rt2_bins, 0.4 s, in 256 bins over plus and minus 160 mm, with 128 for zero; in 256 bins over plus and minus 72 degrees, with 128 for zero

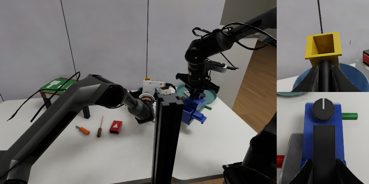R 303 -270 156, 32 -32 -89, -77 -64 -5, 20. L 482 -106 103, 97 -26 -1, -25 -96 -7, 13. Camera -224 70 498, 85 -16 -50, -18 -98 0

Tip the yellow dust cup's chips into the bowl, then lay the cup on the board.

0 128 128 128 128 128 128 255 134 119 132 122 133 130 255
